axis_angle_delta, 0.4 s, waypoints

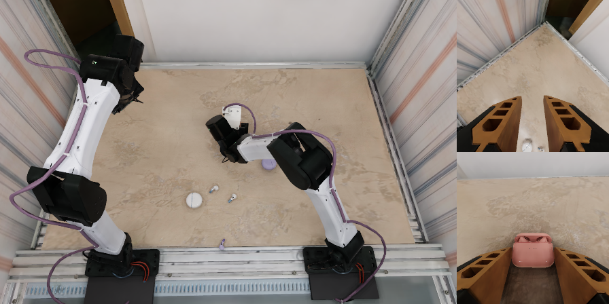R 462 -9 19, 84 -6 -54, -7 -100 0, 60. L 370 300 281, 43 37 -82, 74 -67 9, 27. Camera -177 17 950, 49 -1 -87, -2 -100 1

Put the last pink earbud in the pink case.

right position: -1.5 0.9 -0.4; rotation: 0.01 0.93 0.38 7.9; gripper: 1.8
left rotation: -0.31 -0.73 0.61 0.1; gripper: 2.7
